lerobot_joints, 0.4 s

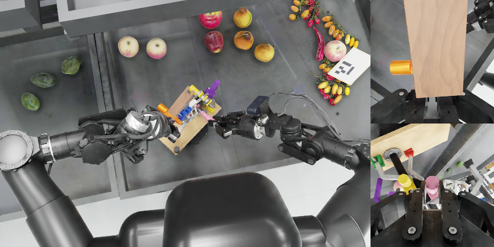R joints 41 -39 9 86 -91 7 11, 349 -88 232, 34 74 -58, -57 66 50, 22. L joints -83 28 -5 -108 -126 43 -43, 335 56 333, 26 -31 -91, -76 -65 0, 10. Camera 95 30 1314, 23 -2 -97, -9 -100 0
{"right_j1.pos": 40.7, "right_j2.pos": -38.6, "right_j3.pos": 9.4, "right_j4.pos": 86.4, "right_j5.pos": -91.3, "right_j6.pos": 7.4, "right_j7.pos": 11.2, "right_grip.pos": 25, "left_j1.pos": -82.6, "left_j2.pos": 28.2, "left_j3.pos": -4.6, "left_j4.pos": -107.8, "left_j5.pos": -126.2, "left_j6.pos": 43.0, "left_j7.pos": -43.0, "left_grip.pos": 12}

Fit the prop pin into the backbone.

{"right_j1.pos": 42.3, "right_j2.pos": -35.7, "right_j3.pos": 9.8, "right_j4.pos": 83.6, "right_j5.pos": -90.7, "right_j6.pos": 8.8, "right_j7.pos": 11.0, "right_grip.pos": 0, "left_j1.pos": -82.6, "left_j2.pos": 28.2, "left_j3.pos": -4.6, "left_j4.pos": -107.8, "left_j5.pos": -126.2, "left_j6.pos": 43.0, "left_j7.pos": -43.0, "left_grip.pos": 0}
